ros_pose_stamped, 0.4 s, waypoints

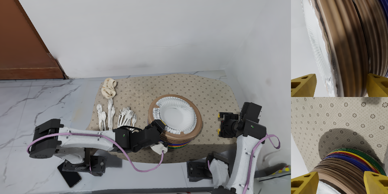R 182 -333 190, 49 10 -87, -87 -1 -49, 54. L 143 -43 176, 60 -55 -57, -36 45 -82, 57. Camera -159 19 965, 51 1 -86, 5 -100 2
right_pose: {position: {x: 0.1820, y: -0.3333, z: 0.1903}, orientation: {x: -0.696, y: 0.670, z: -0.146, w: 0.212}}
right_gripper: {position: 0.0536}
left_pose: {position: {x: 0.1432, y: -0.0431, z: 0.1764}, orientation: {x: -0.321, y: 0.827, z: -0.414, w: 0.204}}
left_gripper: {position: 0.0574}

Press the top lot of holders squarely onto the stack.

right_pose: {position: {x: 0.1816, y: -0.3326, z: 0.1899}, orientation: {x: -0.701, y: 0.665, z: -0.144, w: 0.214}}
right_gripper: {position: 0.0546}
left_pose: {position: {x: 0.1271, y: -0.0357, z: 0.1806}, orientation: {x: -0.336, y: 0.853, z: -0.366, w: 0.159}}
left_gripper: {position: 0.0606}
